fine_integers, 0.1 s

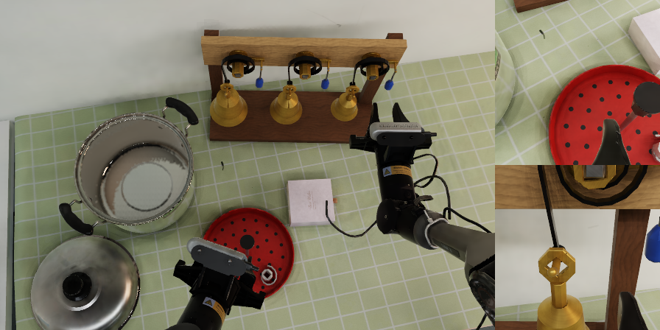R 457 -247 159, 97 -17 -18, -17 -99 2, 32. L 224 80 176, 61 -34 -71, -49 -87 -1, 47. Camera 95 74 987, 33 -5 -94, -15 -99 0
45675,-24715,15906,23149,-1785,19357,3218,22373,7960,17626,26506,-7019,10934,4734

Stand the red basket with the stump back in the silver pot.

45675,-24713,15905,23140,-1808,19396,3278,22170,7152,17447,26570,-7037,10847,4759
